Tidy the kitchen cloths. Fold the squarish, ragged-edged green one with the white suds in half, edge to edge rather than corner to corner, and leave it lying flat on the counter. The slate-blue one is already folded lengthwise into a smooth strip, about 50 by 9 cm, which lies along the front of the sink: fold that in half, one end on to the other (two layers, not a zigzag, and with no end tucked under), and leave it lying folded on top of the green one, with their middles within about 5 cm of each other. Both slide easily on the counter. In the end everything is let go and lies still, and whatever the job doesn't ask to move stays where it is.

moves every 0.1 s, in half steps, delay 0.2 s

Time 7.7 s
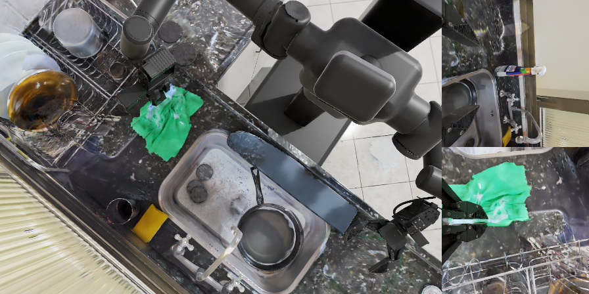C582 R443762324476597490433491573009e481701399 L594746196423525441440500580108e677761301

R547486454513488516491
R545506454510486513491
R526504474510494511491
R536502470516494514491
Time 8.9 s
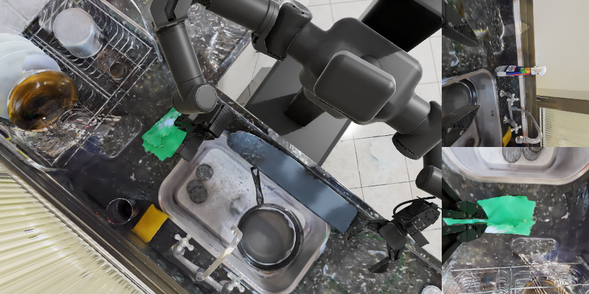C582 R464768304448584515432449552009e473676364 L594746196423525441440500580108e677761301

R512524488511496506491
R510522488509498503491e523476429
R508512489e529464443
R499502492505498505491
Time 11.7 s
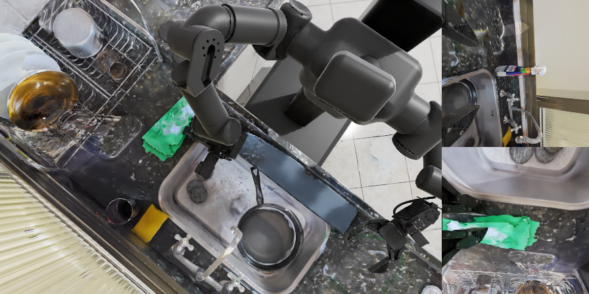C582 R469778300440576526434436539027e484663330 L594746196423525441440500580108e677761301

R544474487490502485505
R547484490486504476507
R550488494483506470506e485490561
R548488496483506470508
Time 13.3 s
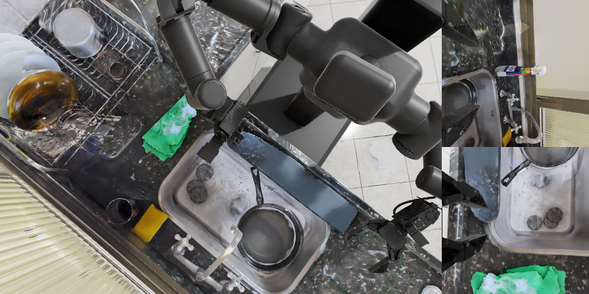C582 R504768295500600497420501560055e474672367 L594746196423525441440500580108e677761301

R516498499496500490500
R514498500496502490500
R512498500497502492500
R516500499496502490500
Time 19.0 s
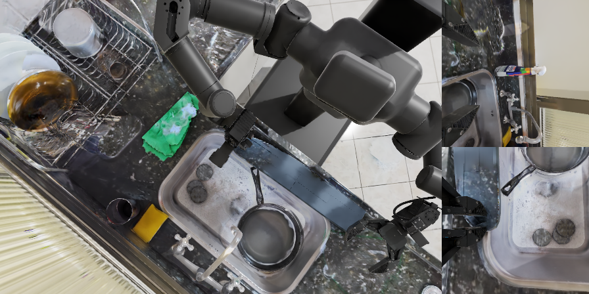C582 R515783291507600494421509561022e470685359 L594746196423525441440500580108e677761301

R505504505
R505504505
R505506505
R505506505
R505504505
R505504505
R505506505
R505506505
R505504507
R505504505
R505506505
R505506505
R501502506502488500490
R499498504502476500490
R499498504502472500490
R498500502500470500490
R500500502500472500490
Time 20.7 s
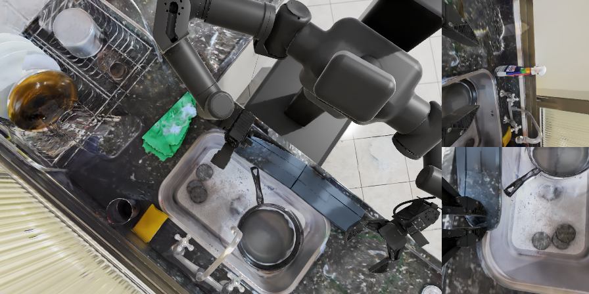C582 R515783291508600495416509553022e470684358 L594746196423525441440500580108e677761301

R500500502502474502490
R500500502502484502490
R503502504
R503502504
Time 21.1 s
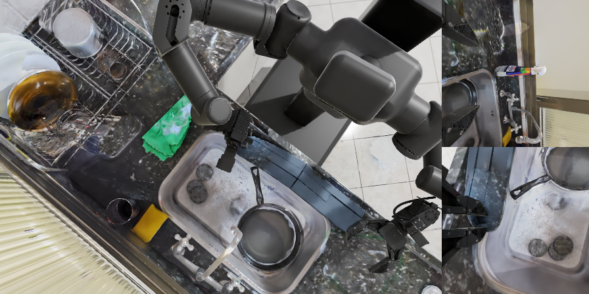C582 R515782291508600496408509537023e470683356 L594746196423525441440500580108e677761301

R503502504
R503502504
R503502504
R503502504
R503502504
R503502504
R503502504
R503502504
R503502504
R503502504
R498500502500498500514
R494498503500498500508
R492498499500500500506
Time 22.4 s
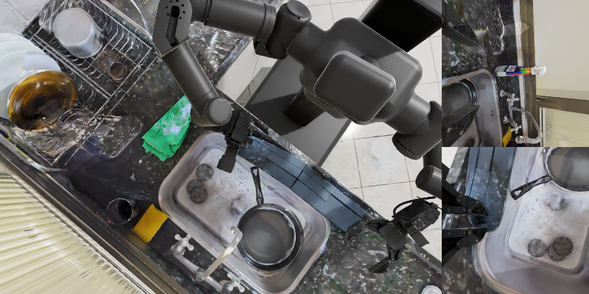C582 R515782291508600496407509536023e470683355 L594746196423525441440500580108e677761301

R487498494
R487498492
R487500492
R489502494500500500485
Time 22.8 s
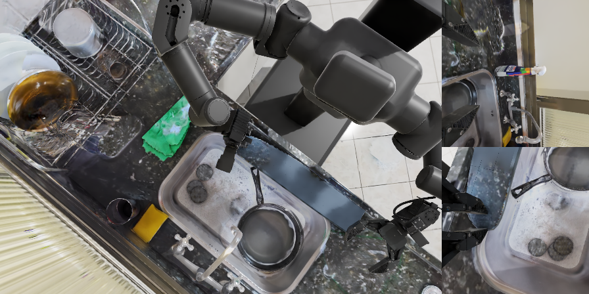C582 R514782291509600497407509535030e470683356 L594746196423525441440500580108e677761301

R491504495500500500485
R496504499500500502473
R496504499500500502480
R496504499500500502483
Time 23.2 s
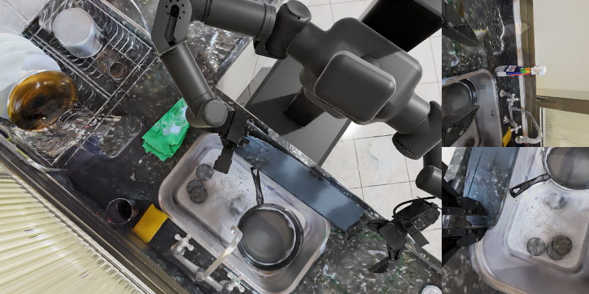C582 R513783291509600497407510536019e470683355 L594746196423525441440500580108e677761301

R496502499500500502484
R496502499500500500484
R496502499
R496502499
hold
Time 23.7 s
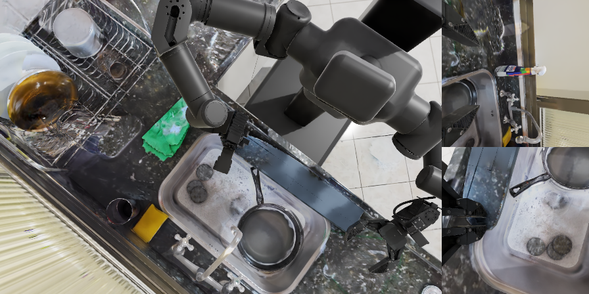C582 R512783291509600497407510535017e470683355 L594746196423525441440500580108e677761301

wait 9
R496498501500500502514
R496492503500500502509
R495494497500500502507
R496496490
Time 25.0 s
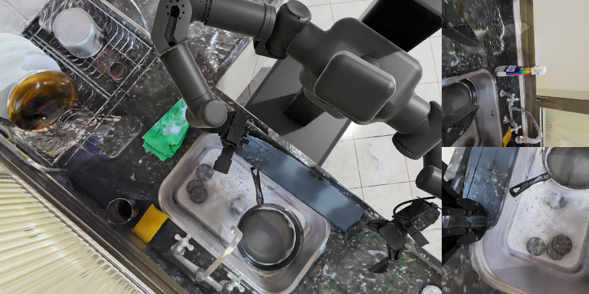C582 R512783291509600497407509536020e470683355 L594746196423525441440500580108e677761301

R496496488
R497500492498500500484
R499504496498500500484
R500504498500500500480
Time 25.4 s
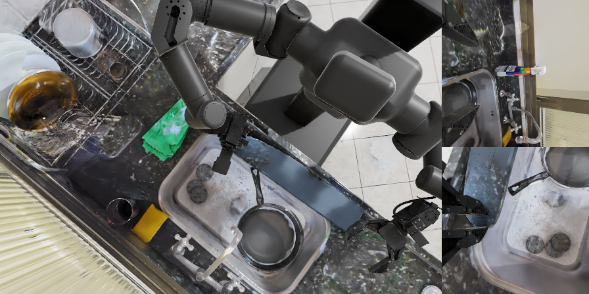C582 R511782290508600497407509536022e470683355 L594746196423525441440500580108e677761301

R502502498500500500485
R500502498500500500486
R500502498500500500486
hold
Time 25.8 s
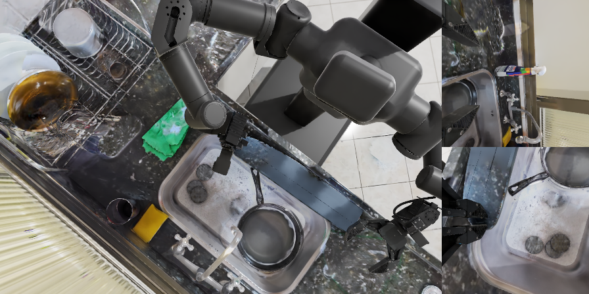C582 R511783290508600497407509535015e470683355 L594746196423525441440500580108e677761301

hold
R500496500500500500514
R498490502500500500512
R498488498500500500510
R497490494
R494492491
R494494487
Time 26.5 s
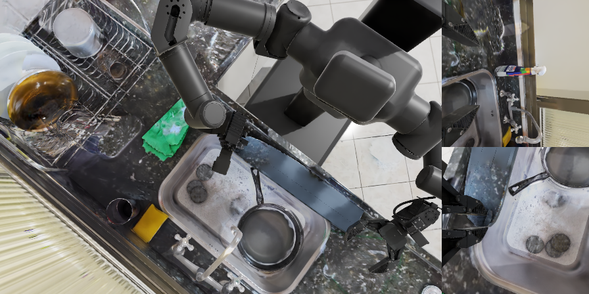C582 R511782290508600498407509536025e470682355 L594746196423525441440500580108e677761301

R496496488
R499502492498500500490
R501508496498500500490
R499508496500500500493
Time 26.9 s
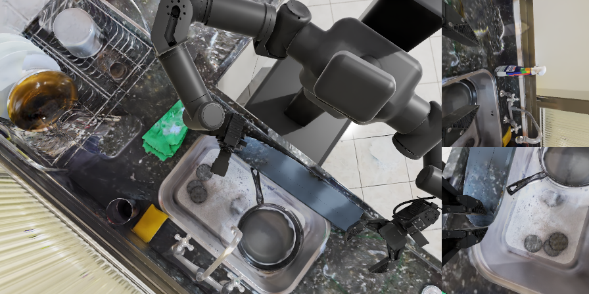C582 R510781289508600497407509536024e470682354 L594746196423525441440500580108e677761301

R500504498500500500481
R500502498500500500483
R500502498498500500487
R500500498498500500487
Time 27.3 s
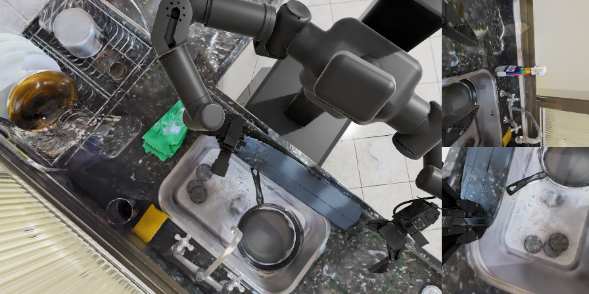C582 R510783288509600497407509536014e470683354 L594746196423525441440500580108e677761301

R498500498500500500487
hold
hold
hold
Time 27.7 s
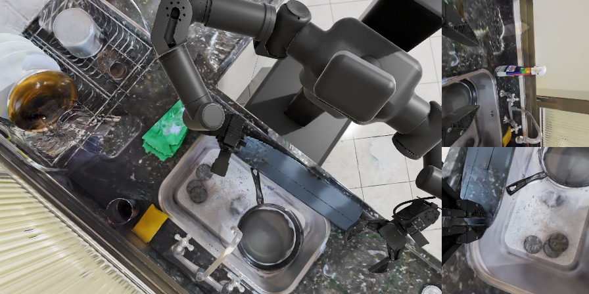C582 R510783288509600497407509536013e470683354 L594746196423525441440500580108e677761301

hold
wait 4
R498490500
R497478505504500497490
R495470507
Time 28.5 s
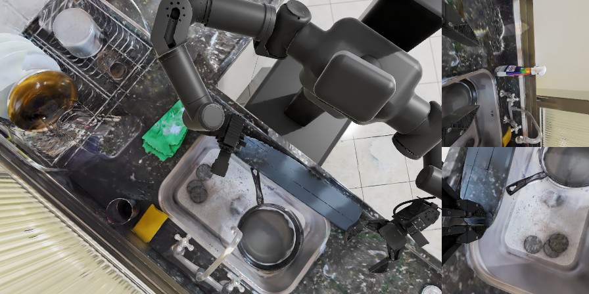C582 R510783288509600497407509536013e470682354 L594746196423525441440500580108e677761301

R493470505504500497490
R492460511506502497490
R486450516508502497490
R483446519507500495490
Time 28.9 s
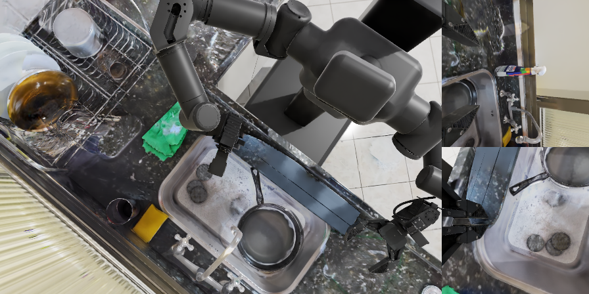C582 R509777290511599501407510536012e471680355 L594746196423525441440500580108e677761301

R482446517507502495490
R489468508504502497490e514460502
R492486501500500502491
R503498504500498500491
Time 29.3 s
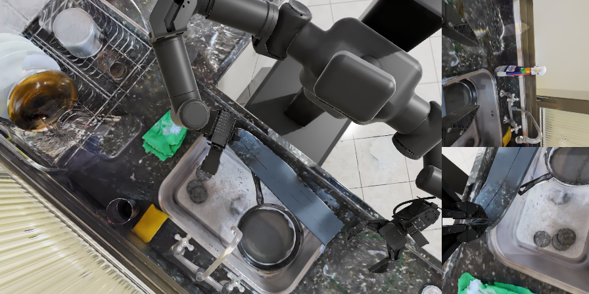C582 R507769294515599507408511538010e472676357 L594746196423525441440500580108e677761301

R505498503
R505498503
R505498503
R504498501
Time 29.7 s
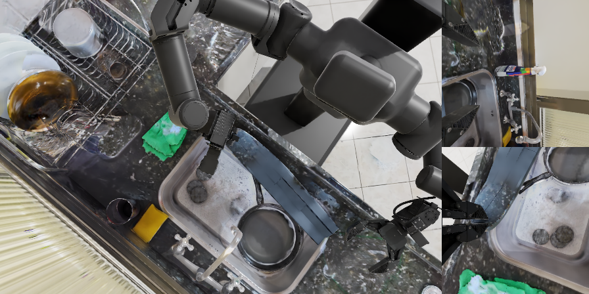C582 R505767294513599506408510538009e473673357 L594746196423525441440500580108e677761301

R504500501
hold
hold
hold
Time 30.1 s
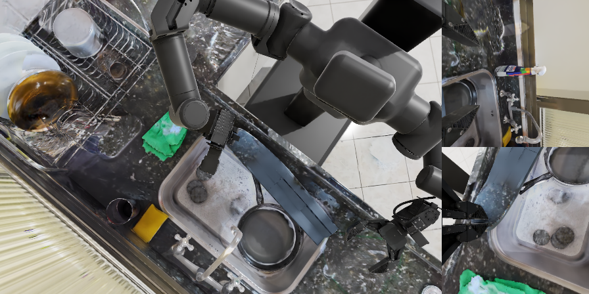C582 R505767294514599507408510537009e473673357 L594746196423525441440500580108e677761301

hold
R493474505509494494491
R483450511520488489491
R459434507524488496491e579392408
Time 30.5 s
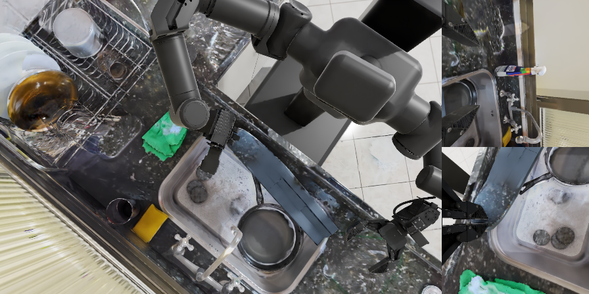C582 R507766295516598508408512536009e475671355 L594746196423525441440500580108e677761301

R460436504521490495491e558444422
R457432499518490499491
R456428491512490502491
R459424482511490502491
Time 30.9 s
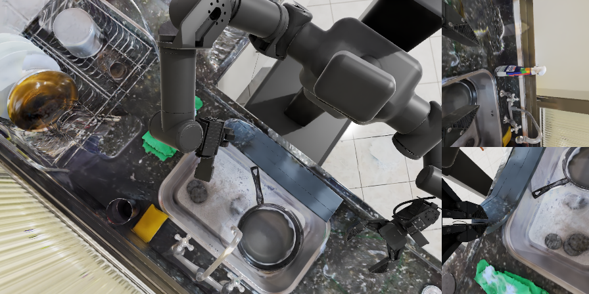C582 R502753297522594525406515529009e487654340 L594746196423525441440500580108e677761301

R458418476509490505491e642422413
R471450484506492501491e630432425
R461424484512488502491e630442427
R448392478515486504491e627450433
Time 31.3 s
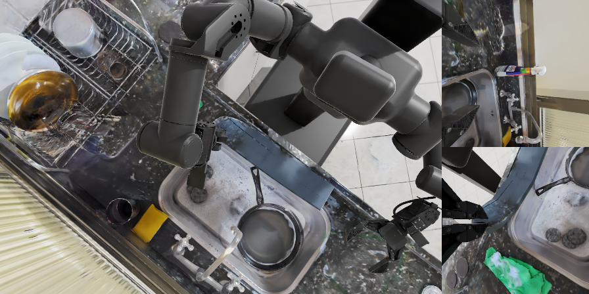C582 R496743295520593530404512525009e495649331 L594746196423525441440500580108e677761301

R441364471515480508491e613456447
R435340464516476512491e611460458
R454360465514478510491e594468467
R456346463513470516491e596464481
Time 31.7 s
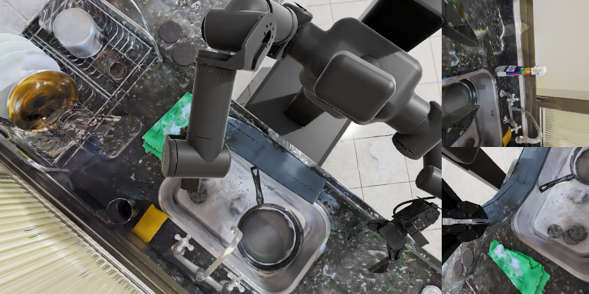C582 R491738295518592534403511522009e505644325 L594746196423525441440500580108e677761301

R456342465511462520491e594462493
R458348476512456524491e579462514
R464374490508460527491e555466530
R473410498500466522491
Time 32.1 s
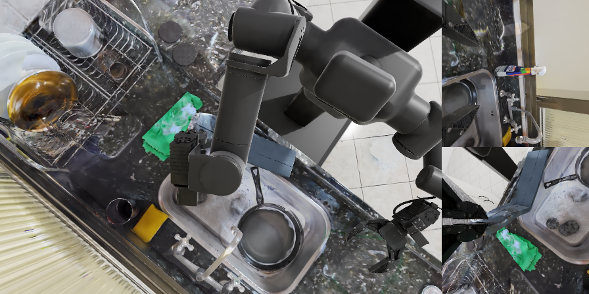C582 R481715288502591541400501502009e519638323 L594746196423525441440500580108e677761301

R482426501497468519491
R487426506495468519491
R492428511495466519491
R497428517495466519491e512476585
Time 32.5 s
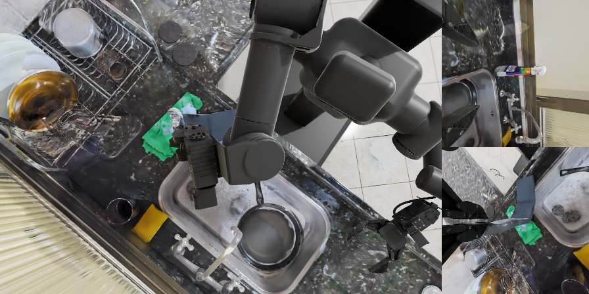C582 R476696288477589540404486477009e528631332 L594746196423525441440500580108e677761301

R501426518493466519491e507482592
R507430519493466517491
R510428523491466520491
R515428528491466520491
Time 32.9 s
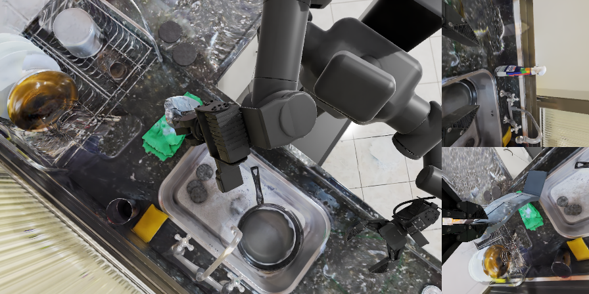C582 R475682291457586529415473455009e531627348 L594746196423525441440500580108e677761301

R517426530491466518491
R518426536488466516491
R518428540488466516491
R512436547490464514491
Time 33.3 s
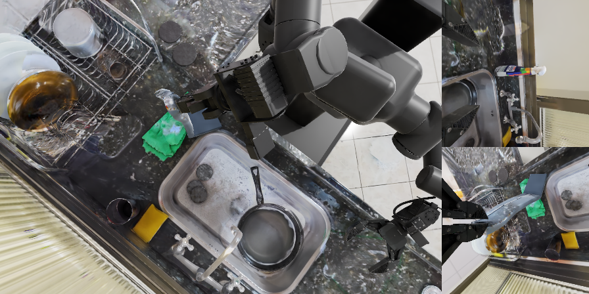C582 R477668297442581512432461438009e535627369 L594746196423525441440500580108e677761301

R505444554493464509491
R495460556494468503491
R491472546494474501491e488548577
R490480538496478501491e499540557
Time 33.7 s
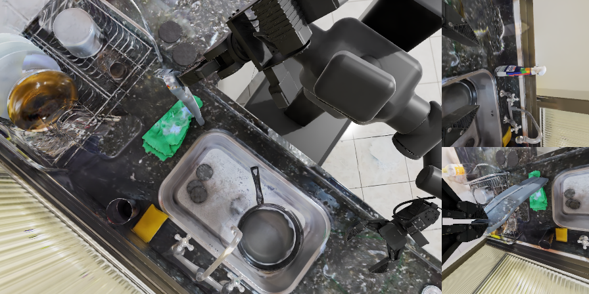C582 R479657305435576495451454426009e533634390 L594746196423525441440500580108e677761301

R494484523498488500491
R493486519496492501491
R493488519498490500491
R493488519498490500491e512516522
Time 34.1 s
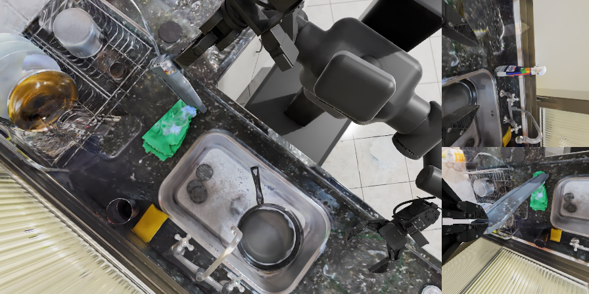C582 R478654313437576483464453420009e531642403 L594746196423525441440500580108e677761301

R494488515498492500491e523510517
R495488517498496502491
R494490513498494502491
R494490511498494500491
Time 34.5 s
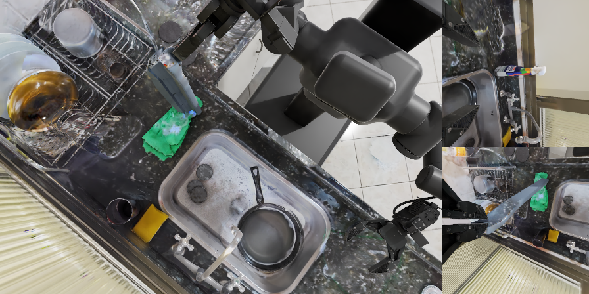C582 R477652317439576479469453417009e531645406 L594746196423525441440500580108e677761301

R494490511498494500491e516506510
R495492509e526502508
R497492509
R498494502
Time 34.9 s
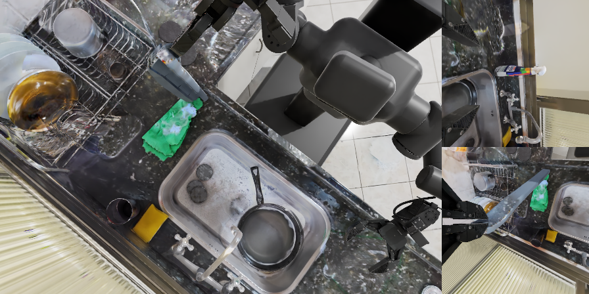C582 R477652319440576476473453416009e532647408 L594746196423525441440500580108e677761301

R498494500
R498494500
hold
hold
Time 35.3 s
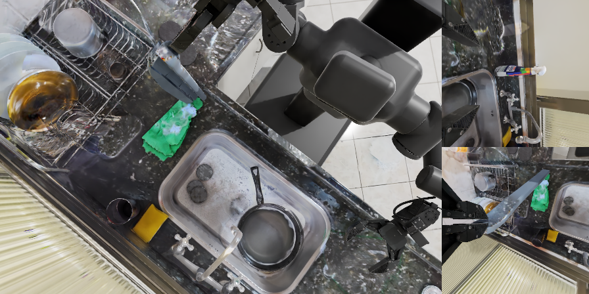C582 R476651319439576476473452416009e533647409 L594746196423525441440500580108e677761301

hold
hold
hold
hold
